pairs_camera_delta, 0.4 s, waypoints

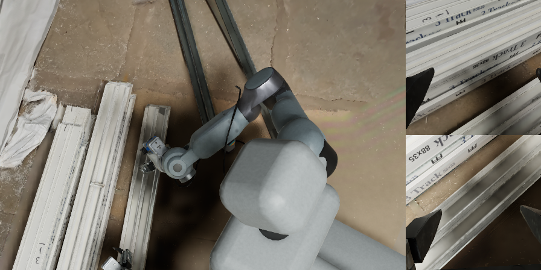R -186 83 1807, -37 -1 93, 71 -64 28, 86. L -318 395 1589, -64 -22 74, 62 -71 33, 101. Camera 1836, 0 -42 -91

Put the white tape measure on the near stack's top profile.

R: position x=+145 y=-43 z=+48 rotation rx=+0.9 ry=+9.1 rz=+22.7 grip=+1
